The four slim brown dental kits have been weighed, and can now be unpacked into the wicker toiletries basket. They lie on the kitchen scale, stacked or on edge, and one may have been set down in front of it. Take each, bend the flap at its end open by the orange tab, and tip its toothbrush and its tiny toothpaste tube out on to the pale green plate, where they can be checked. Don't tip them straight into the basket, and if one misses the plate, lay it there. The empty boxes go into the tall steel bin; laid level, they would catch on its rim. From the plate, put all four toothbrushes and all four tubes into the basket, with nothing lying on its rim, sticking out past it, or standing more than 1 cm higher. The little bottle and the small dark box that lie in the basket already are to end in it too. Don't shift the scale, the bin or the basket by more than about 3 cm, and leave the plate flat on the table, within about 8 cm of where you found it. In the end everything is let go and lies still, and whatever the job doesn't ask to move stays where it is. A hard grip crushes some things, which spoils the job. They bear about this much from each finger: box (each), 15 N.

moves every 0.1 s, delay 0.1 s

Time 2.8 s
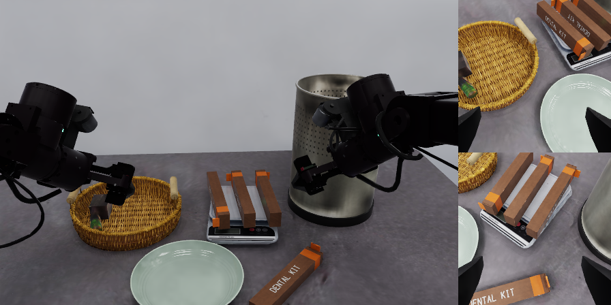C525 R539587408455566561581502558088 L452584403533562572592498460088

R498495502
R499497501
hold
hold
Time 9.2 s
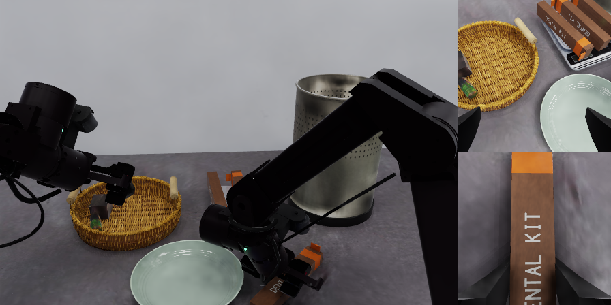C525 R523632393533585540577500436035 L452584403533562572592498460088

R500497500500500500505
R500494500
R500486499
R500481500
R499481500
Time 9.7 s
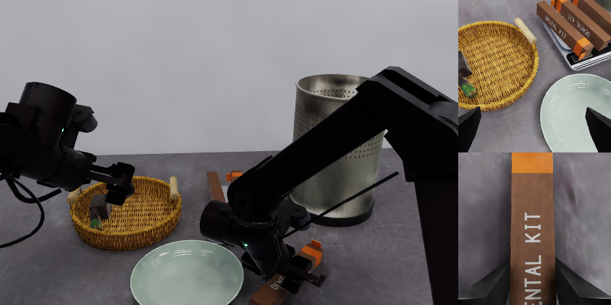C525 R524629393533585540577500436035 L452584403533562572592498460088

R500485499
R500491499
R499495499
R499498500
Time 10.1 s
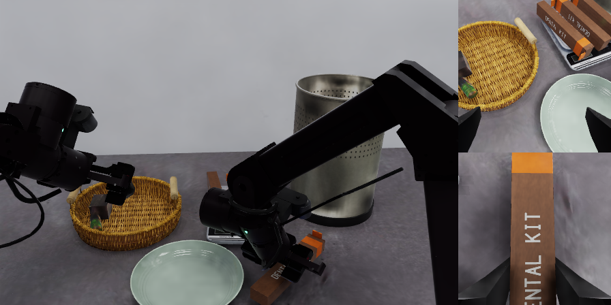C525 R524625394533585540577500436035 L452584403533562572592498460088

hold
R498499500
R498499500
hold
hold
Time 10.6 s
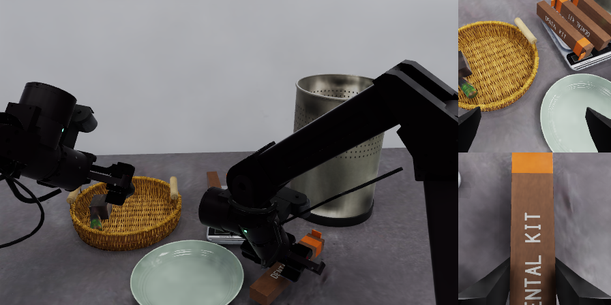C525 R523625394533585540577500436035 L452584403533562572592498460088

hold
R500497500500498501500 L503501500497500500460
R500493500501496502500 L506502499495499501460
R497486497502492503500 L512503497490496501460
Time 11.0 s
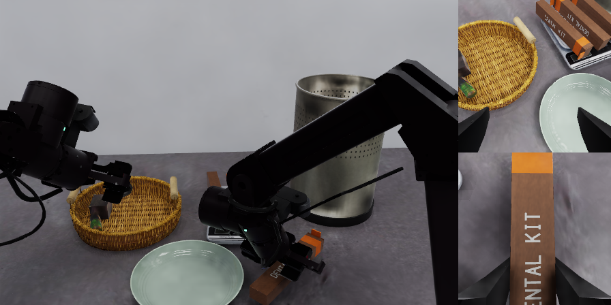C525 R523624393532586541577501437035 L453584403533563570591497460064

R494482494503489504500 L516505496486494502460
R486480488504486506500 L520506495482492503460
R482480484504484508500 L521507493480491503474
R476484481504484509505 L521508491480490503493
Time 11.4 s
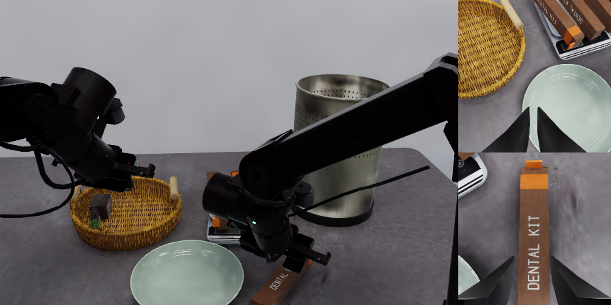C525 R520616390520586548585509449031 L461585402528576559593493465003

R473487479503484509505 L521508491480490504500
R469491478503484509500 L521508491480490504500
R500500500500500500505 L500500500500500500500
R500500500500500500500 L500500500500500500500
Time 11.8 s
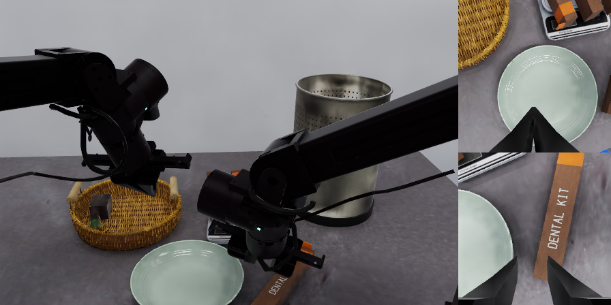C525 R512611382502585553592519466025 L470588401521588543596489475000

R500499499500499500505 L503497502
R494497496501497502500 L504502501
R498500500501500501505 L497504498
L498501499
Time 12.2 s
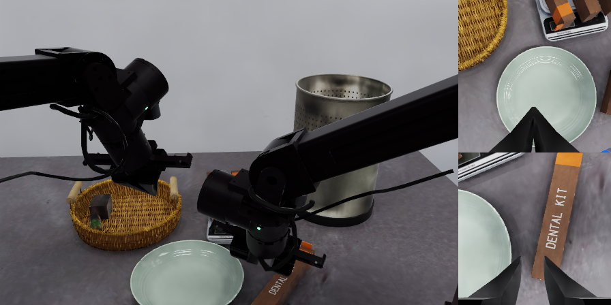C525 R513611382503585553592518466020 L470587401521588543596489475000

R499500501501500501505
L498502499
R500500501500500501505
hold
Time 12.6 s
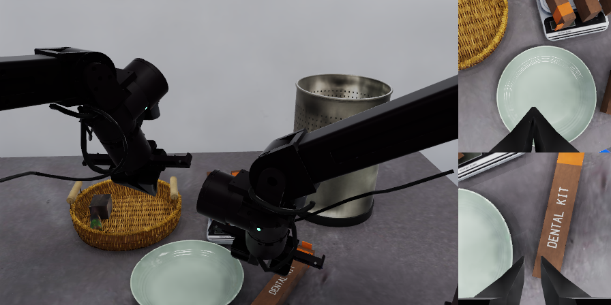C525 R512611381502585553592519466014 L470587401521588543596489475000

R500500501500500500505
hold
R500501500500500500505
hold
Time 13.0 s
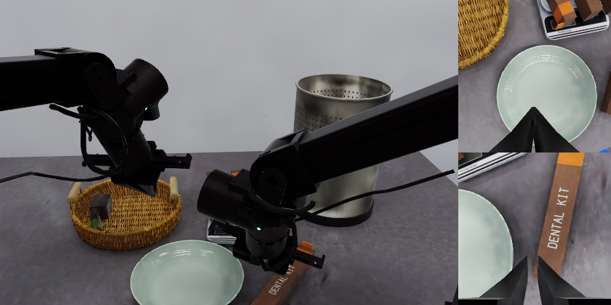C525 R512611382502585553592519466008 L470587401521588543596489475000

R500500500500500500505
hold
R500500500500500500505
hold
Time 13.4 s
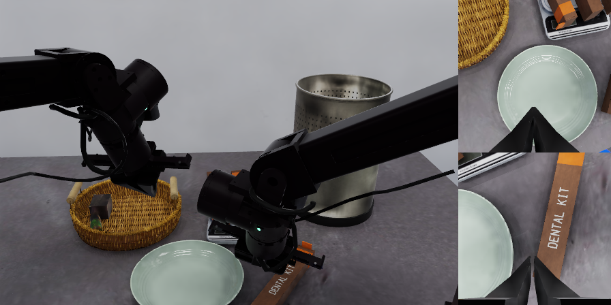C525 R512611382502585553592519466003 L470587401521588543596489475000

R500500500500500500505
hold
R500500500500500500505
R503502503499502499540
R505505506499503497540
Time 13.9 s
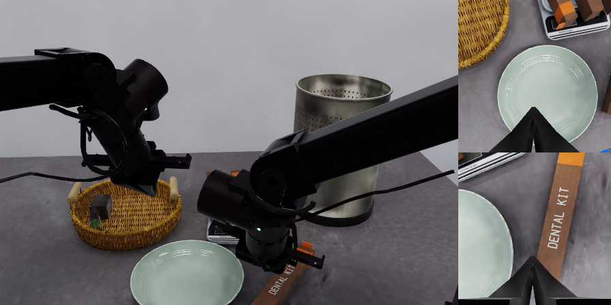C525 R513611382503585553592519465006 L470587401521588543596489475000

R512510512498507495540
R515511515497509493525
R513508513498508494512
R511507510498507495500
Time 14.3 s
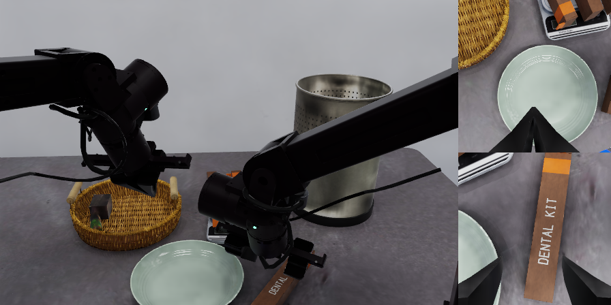C525 R516615386512586549590511458054 L470587401521588543596489475000

R510508509499507496500
R510508507499506496500
R508506506500505497500
R506504506500504497500
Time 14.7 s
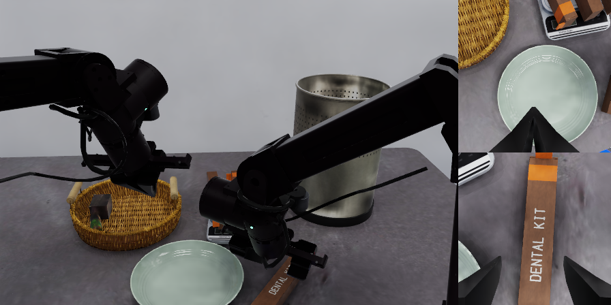C525 R519619389520586546587506451056 L470587401521588543596489475000

R505503505500504497500
R504504503500504498500
R504505502500504498500
R504506503500504497500
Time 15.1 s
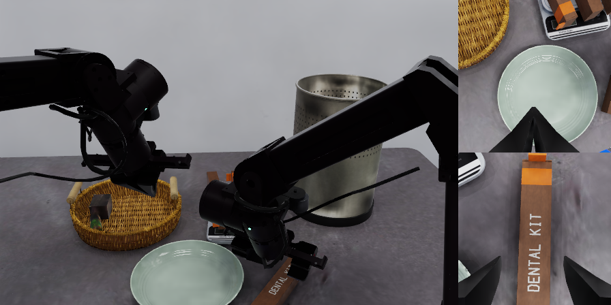C525 R521621391524586544585503448056 L470587401521588543596489475000

R502503503500503498500
R502500502
R501499501
hold
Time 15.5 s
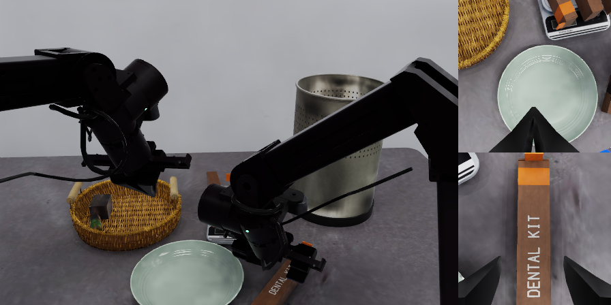C525 R521623392527586543584501446056 L470587401521588543596489475000

hold
hold
hold
hold
hold
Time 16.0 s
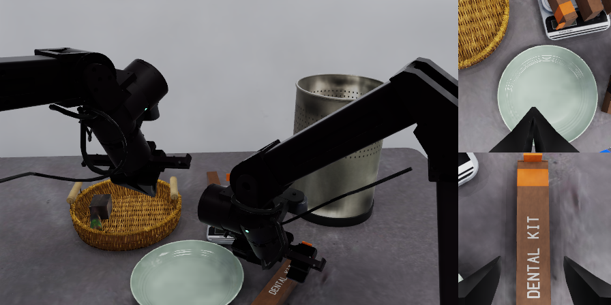C525 R521623392527586543584501445056 L470587401521588543596489475000

hold
R500504500
R498509500500499500500
R499516501
R501520502
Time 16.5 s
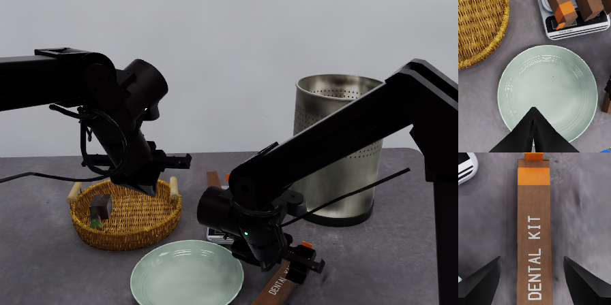C525 R521624392527586544583501445056 L470587401521588543596489475000

R501518503
R501515503
R501512502
R501510501
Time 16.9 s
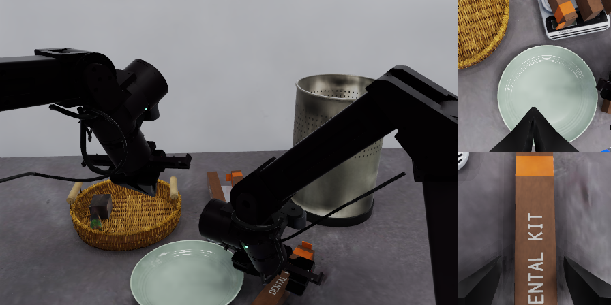C525 R521630393527586544583501445056 L470587401521588543596489475000

R500506500500499500495
R500503500500499500495
R501502500500499500490
R501502499500499500490
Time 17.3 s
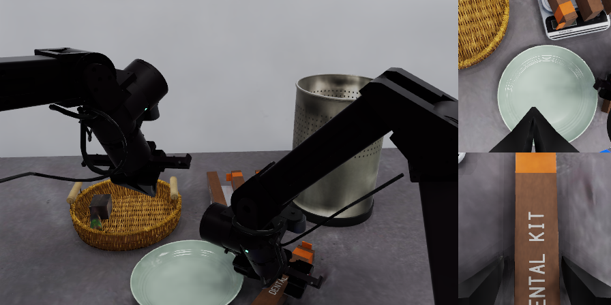C525 R521632393527586544584502445050 L470587401521588543596489475000

R501501499500499499490
R501501500500499500490
R501501500500499500490
R500501500500500500490
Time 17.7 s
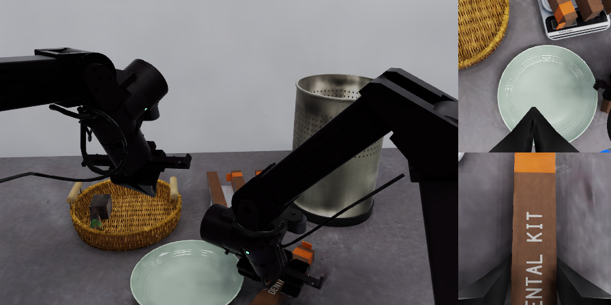C525 R522632393527586544584502446036 L470587401521588543596489475000

R500500500500500500490
R500500500500500500495
R500500500500500500495
R500500500500500500495
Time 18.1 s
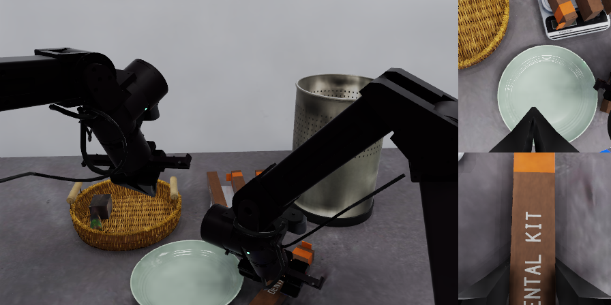C525 R522632393527586544584502446035 L470587401521588543596489475000

R500497500500500500505
R500493500
R500486500
R499480500
R500481500
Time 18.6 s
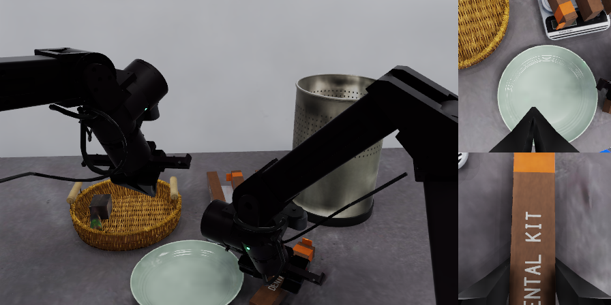C525 R522629393527586544584502446035 L470587401521588543596489475000

R501484499
R500491499
R500496499
hold
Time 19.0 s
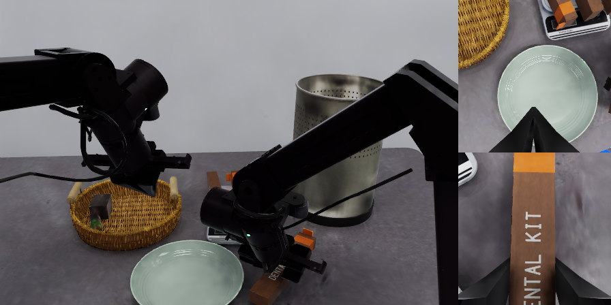C525 R522625393527586544584501446035 L470587401521588543596489475000

hold
hold
hold
hold
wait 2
